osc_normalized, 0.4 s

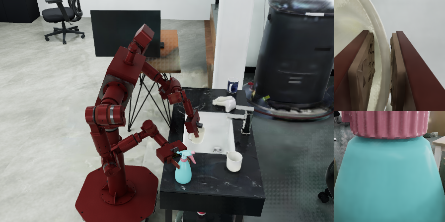R 482 -413 102, 62 -79 0, -79 -62 0, 57. L 545 -26 -21, 31 -6 -95, -21 -98 -1, 8. Base. Camera 518 -1555 1193, -8 82 -56, 99 10 0

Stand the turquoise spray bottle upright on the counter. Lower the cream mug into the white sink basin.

[0.000, 0.000, 0.000, 0.000, 0.000, 0.000, 0.56, 0.008, -0.020, -0.256, -0.001, -0.009, 0.001, 1.00, 0.000, 0.000, 0.000]
